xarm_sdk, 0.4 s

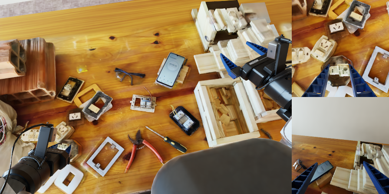R 441 -323 267, 93 24 -27, 25 -97 -2, 101. L 299 309 82, 53 -19 -82, -34 -94 0, 40. Camera 139 44 783, 37 -8 -92, -22 -98 0
right.set_servo_cartesian([441.0, -322.6, 267.5, -176.8, -74.5, 11.4])
right.set_gripper_position(850)
left.set_servo_cartesian([299.1, 309.1, 81.9, 179.8, -34.5, -19.6])
left.set_gripper_position(340)

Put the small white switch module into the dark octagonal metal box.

left.set_servo_cartesian([299.1, 312.2, 74.8, 179.9, -34.8, -19.8])
left.set_gripper_position(0)
